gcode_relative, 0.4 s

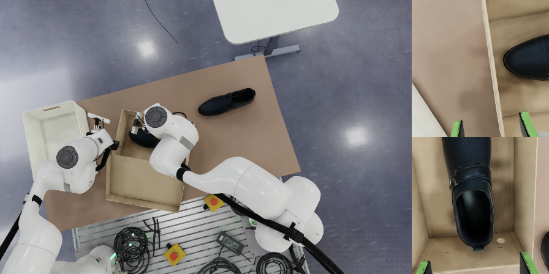R 437 -66 207, 0 0 -100, 90 -44 0, 88. L 488 189 178, 28 -13 -95, -42 -91 0, 61. Camera 199 -155 1445, 15 -4 -99, -25 -97 0

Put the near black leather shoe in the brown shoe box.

T2 G91 G1 X1.2 Y3.1 Z5.8 A0.0 B0.0 C0.0 S60.2
